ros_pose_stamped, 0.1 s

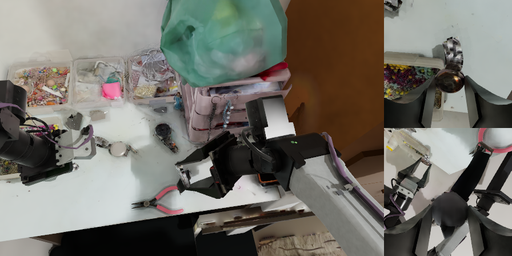R 243 -72 151, 24 66 -71, -81 -26 -52, 49. L 326 225 60, 8 -28 -96, -99 -10 -6, 40. Camera 72 -11 673, 46 -14 -88, -16 -98 8
right_pose: {position: {x: 0.2428, y: -0.0722, z: 0.1513}, orientation: {x: -0.791, y: 0.478, z: 0.076, w: 0.375}}
right_gripper: {position: 0.0488}
left_pose: {position: {x: 0.3260, y: 0.2255, z: 0.0597}, orientation: {x: 0.729, y: -0.668, z: 0.127, w: 0.077}}
left_gripper: {position: 0.0404}

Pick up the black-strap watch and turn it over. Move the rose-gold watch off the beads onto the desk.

right_pose: {position: {x: 0.2381, y: -0.0542, z: 0.1652}, orientation: {x: -0.720, y: 0.489, z: 0.179, w: 0.459}}
right_gripper: {position: 0.0059}
left_pose: {position: {x: 0.2993, y: 0.2060, z: 0.0629}, orientation: {x: 0.635, y: -0.754, z: 0.122, w: 0.113}}
left_gripper: {position: 0.0000}
